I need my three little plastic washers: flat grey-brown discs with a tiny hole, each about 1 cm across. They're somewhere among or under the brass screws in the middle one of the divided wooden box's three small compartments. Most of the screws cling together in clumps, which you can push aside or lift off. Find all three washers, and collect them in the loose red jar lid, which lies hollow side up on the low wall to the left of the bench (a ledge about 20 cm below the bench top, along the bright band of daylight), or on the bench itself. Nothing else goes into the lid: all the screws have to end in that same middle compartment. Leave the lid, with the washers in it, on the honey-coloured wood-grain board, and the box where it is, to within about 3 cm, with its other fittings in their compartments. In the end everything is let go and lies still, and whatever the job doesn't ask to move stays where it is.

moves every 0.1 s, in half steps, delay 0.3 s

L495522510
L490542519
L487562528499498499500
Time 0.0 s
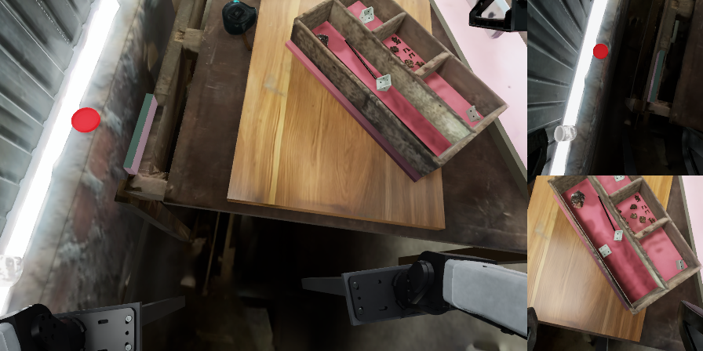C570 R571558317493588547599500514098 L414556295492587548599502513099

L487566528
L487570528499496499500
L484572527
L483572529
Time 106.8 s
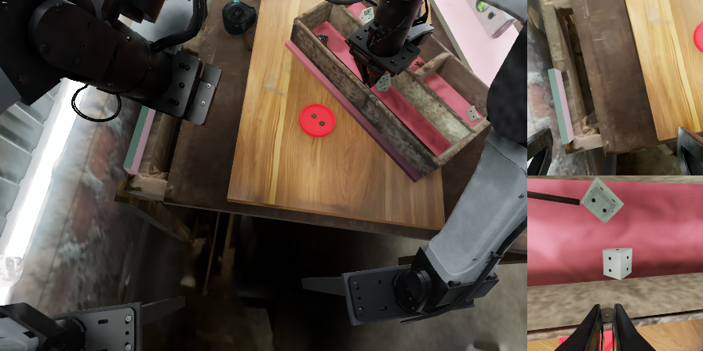C570 R557622340515599495564487424010 L476590312513589543594502467091

R416448481526508509500
R420464483526508509500
R426478486526508511500
R438498491523508511500
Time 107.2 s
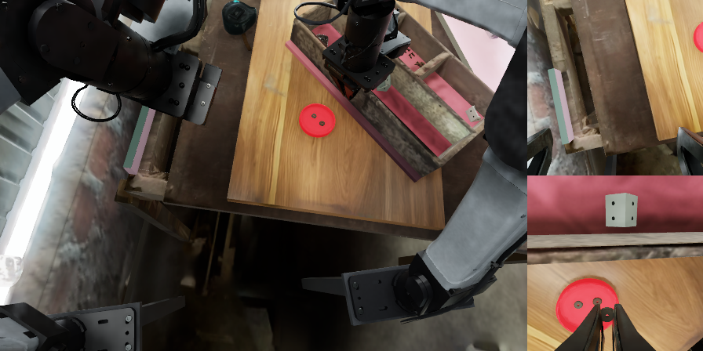C570 R548621333517598497564487424010 L476590312513589543594502467091

R448508498521508511500
R463492509519506512500
R471496515516506512500
R475504520516504512500
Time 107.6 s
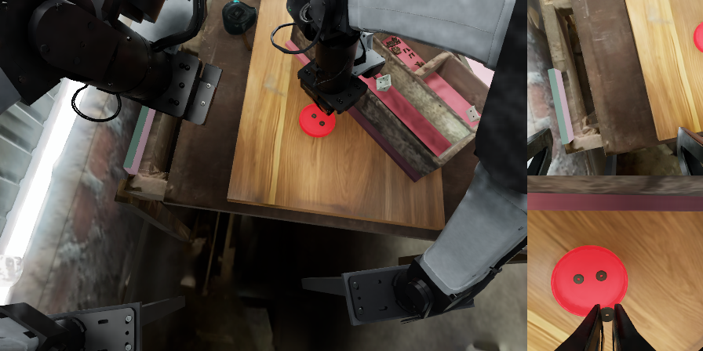C570 R538626327519598501564488424010 L476590312513589543594502467091

R475510517515502511500
R477506513511502509500
R476500516511502509500
R475494520512502511500
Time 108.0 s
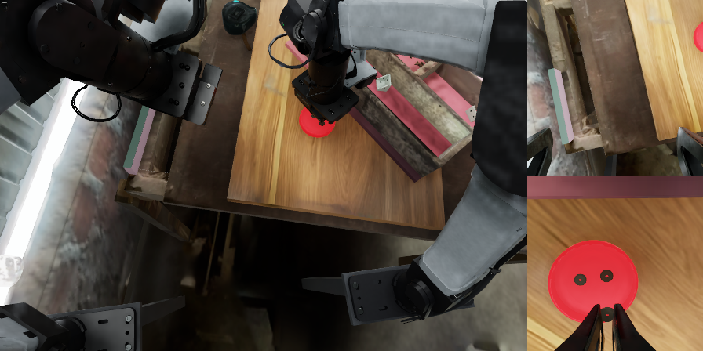C570 R536631326518598504562492422010 L476590312513589543594502467091

R475492520512500511500
R475492520512500511500
R475492520512500511500
R475492520512500511500
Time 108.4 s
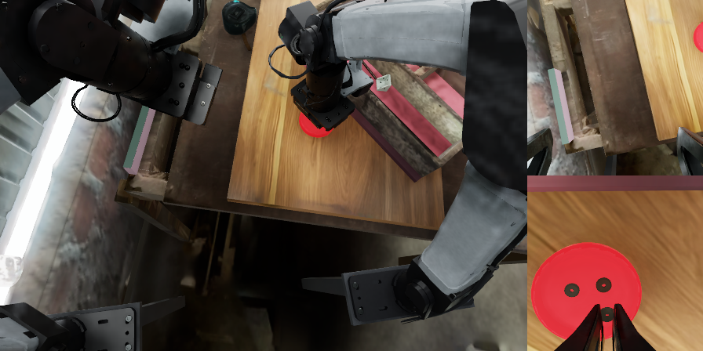C570 R537637325519598504562491422010 L476590312513589543594502467091

R475490520511500509500
R473484521511500509500
R473482521511500509500
R473482521511500512500
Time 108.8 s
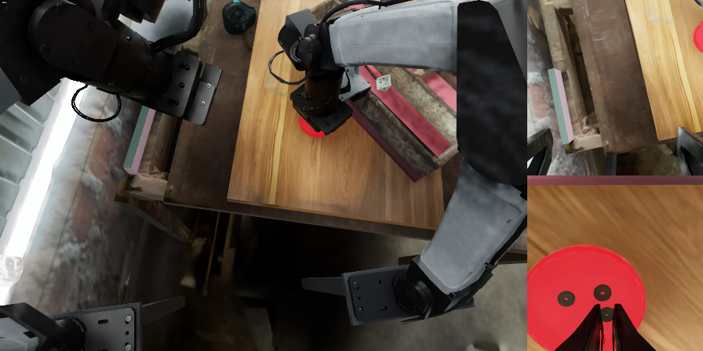C570 R537640325519598504562492422010 L476590312513589543594502467091

R473482521511500512500
R473482521511500512500
R475482520509500510500
R476482516509500510500
R479482513507500510500
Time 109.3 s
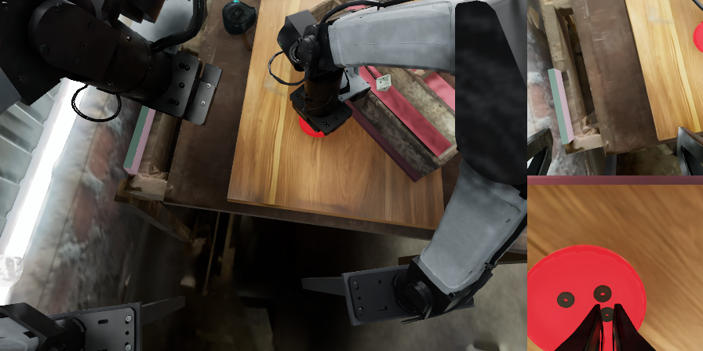C570 R537640325519598505562492422010 L476590312513589543594502467091

R481484512505500509500
R485484508504500507500
R487484509504500507500
R488484508504500504500
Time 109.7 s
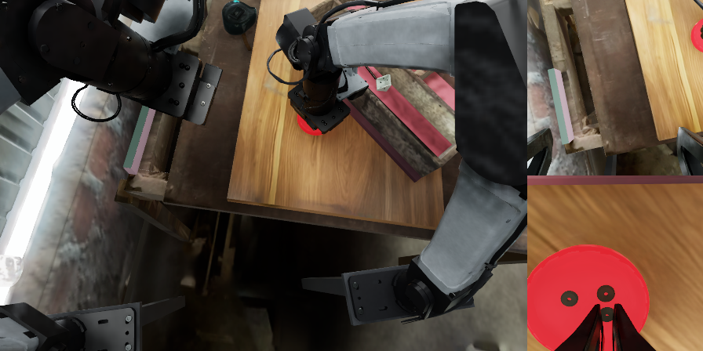C570 R535640327517598507562495421010 L476590312513589543594502467091

R495484510
R501486510
R505490506
R507496502
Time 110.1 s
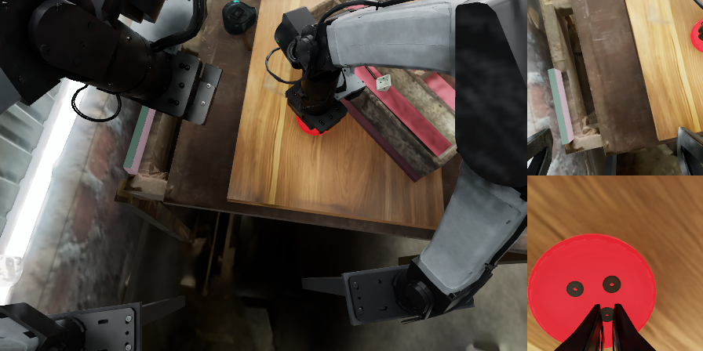C570 R533639327514599507562497422010 L476590312513589543594502467091

R506500500
R507500502
R507500502
R506500500
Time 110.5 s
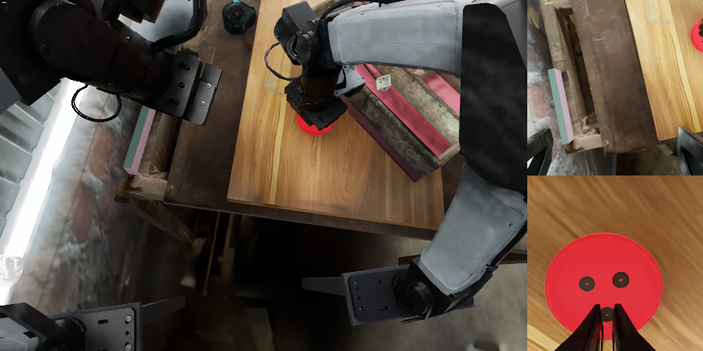C570 R533638328513599509562499422010 L476590312513589543594502467091

hold
hold
hold
hold
hold
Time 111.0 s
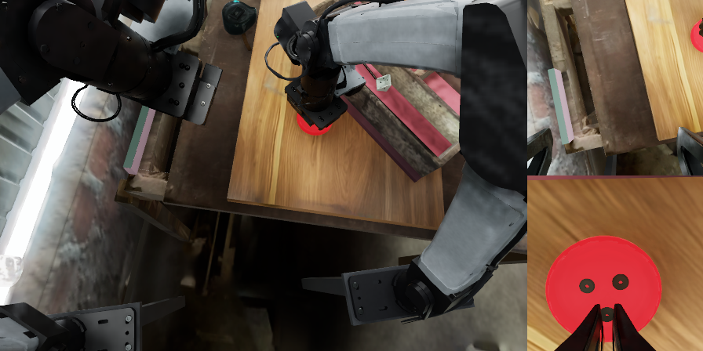C570 R533638328514599509562499421010 L476590312513589543594502467091

R500500497500500500510
R501500499500500500510
R500500500500500500507
hold
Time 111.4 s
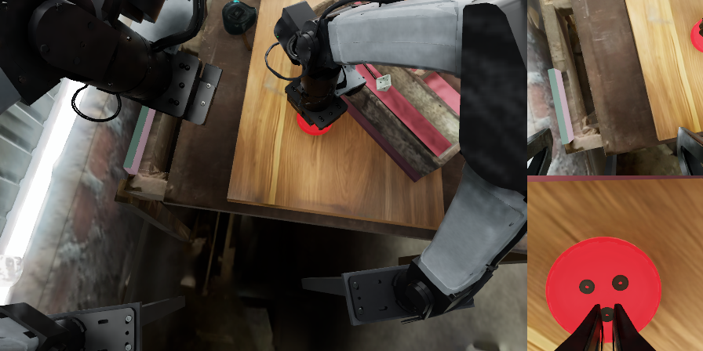C570 R533638328514599510562499421012 L476590312513589543594502467091

hold
hold
hold
hold
